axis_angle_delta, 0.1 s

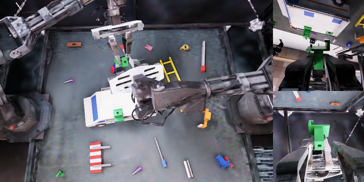R 91 49 279, 65 34 -68, -34 93 14, 36. L 119 57 261, -68 -13 -72, 32 -94 -13, 18. Camera -188 29 822, 34 -2 -94, -3 -100 1

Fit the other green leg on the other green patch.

right position: 0.5 -0.2 -0.2; rotation: 0.23 0.37 -0.90 1.1; gripper: 3.6
left gripper: 0.0
